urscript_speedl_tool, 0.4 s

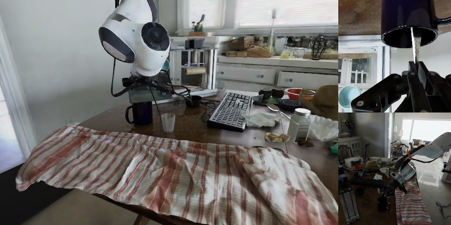R -126 200 738, -28 57 77, -95 -3 -32, 6. Camera 343, -1 38 92, 100 2 0

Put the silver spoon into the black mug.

speedl(in_tool([0.029, 0.000, 0.016, -0.01, 0.00, 0.01]), a=5)
rq_move(255)
